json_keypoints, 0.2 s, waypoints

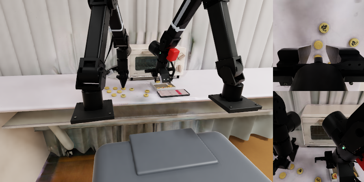R 363 -73 43, 39 4 -92, 10 -100 0, 24. L 360 121 28, 0 -1 -100, -99 15 0, 39. Camera -470 174 352, 91 -14 -40, -15 -99 0
{"right": {"points": [315.7, -77.7, 153.0, 360.4, -51.4, 42.6, 364.7, -95.6, 42.7]}, "left": {"points": [360.8, 121.9, 147.7, 331.3, 125.5, 27.8, 389.5, 116.5, 27.6]}}

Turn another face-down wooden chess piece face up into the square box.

{"right": {"points": [315.4, -78.3, 151.4, 358.9, -57.1, 40.3, 362.3, -90.8, 40.3]}, "left": {"points": [361.0, 121.8, 147.7, 331.4, 125.5, 27.7, 390.4, 116.4, 27.7]}}
